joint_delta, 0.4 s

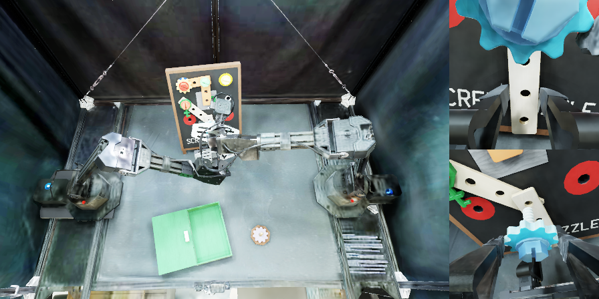R joints -6 19 -6 -47 66 109, 186 22 179, 69 19 -70, -2 -96 -28, 53. L joints 1 38 -2 66 80 48, 209 17 86, 90 11 -43, 17 -98 11, 30. Camera -286 -20 962, 44 -1 -90, -1 -100 0

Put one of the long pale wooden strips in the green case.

R520493502503515508459 L498494506499498500470
